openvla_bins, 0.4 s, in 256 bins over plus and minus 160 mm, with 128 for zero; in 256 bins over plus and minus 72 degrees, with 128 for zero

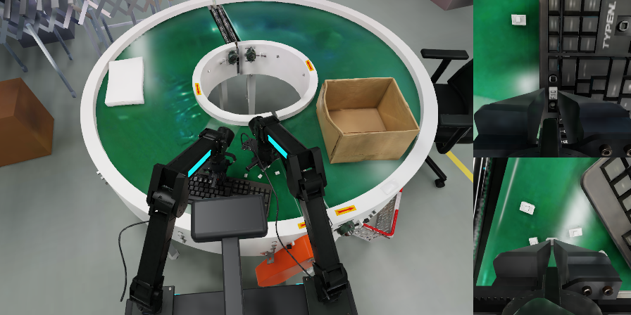R 105 40 1115, 3 57 82, -77 54 -34, 4. L -57 75 1081, 5 53 84, -19 84 -52, 14. Camera 961, -3 -57 -82

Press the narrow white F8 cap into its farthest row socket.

125 117 105 131 121 135 0 128 126 124 127 128 128 40
